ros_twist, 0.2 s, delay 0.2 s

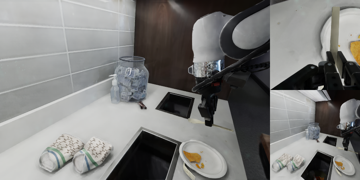R 361 26 120, -27 5 -96, 21 98 -1, 11. Camera 395 498 399, 47 -79 -40, -85 -53 5

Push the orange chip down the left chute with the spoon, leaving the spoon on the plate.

twist: {linear: {x: -0.052, y: 0.023, z: -0.020}, angular: {x: -0.03, y: 0.48, z: 0.53}}
gripper: {position: 0.000}
